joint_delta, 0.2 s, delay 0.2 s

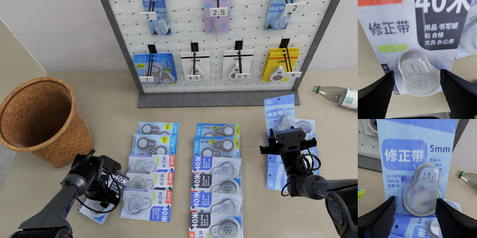R joints 19 111 -31 15 -51 -14, 416 -223 100, 92 5 -39, 13 -98 16, 56. L joints 6 83 -37 16 57 24, 174 364 77, -14 21 -97, -42 -90 -13, 65. Camera 4 -2 927, 48 13 -87, 8 -99 -11

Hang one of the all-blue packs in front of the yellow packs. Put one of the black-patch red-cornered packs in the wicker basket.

R499535433522421579459 L621644379471541556459
